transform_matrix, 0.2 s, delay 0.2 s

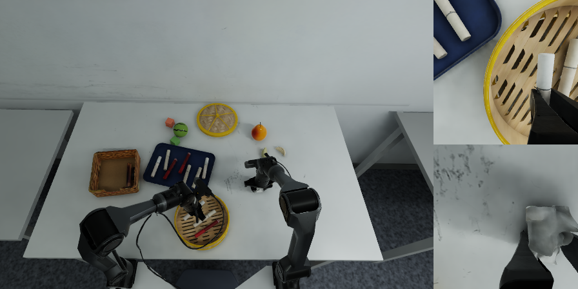R 336 -228 13, -1 0 -100, 18 -98 0, 44. L 217 45 75, 10 -12 -99, -73 -69 1, 14. Camera -103 -31 1045, 54 -1 -84, 1 -100 2
right matrix: 0.984 0.180 -0.009 0.336 0.180 -0.984 -0.002 -0.228 -0.009 0.000 -1.000 0.013; gripper: 0.044
left matrix: 0.680 -0.726 0.098 0.217 -0.717 -0.687 -0.116 0.045 0.152 0.008 -0.988 0.075; gripper: 0.014

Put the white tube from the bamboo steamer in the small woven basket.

right matrix: 0.984 0.180 -0.008 0.337 0.180 -0.984 -0.002 -0.228 -0.008 0.000 -1.000 0.025; gripper: 0.000
left matrix: 0.806 -0.585 0.095 0.226 -0.563 -0.806 -0.185 0.057 0.184 0.096 -0.978 0.129; gripper: 0.000
